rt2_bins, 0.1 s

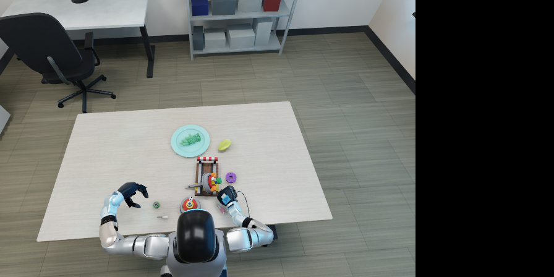R 279 -172 11, 13 -13 -98, 73 68 1, 37, tips -56 59 113, -53 103 120, -62 49 36. L 240 262 147, -34 -47 -81, 82 -57 -2, 42, tips 4 56 125, 4 107 131, 42 42 54. Camera -154 -32 1215, 56 -3 -83, -7 -100 -1

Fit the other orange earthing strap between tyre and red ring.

0 128 128 128 128 128 128 152 128 128 128 128 128 128 128 128 128 128 128 128 128 128 128 127 128 128 128 128 128 128 128 128 128
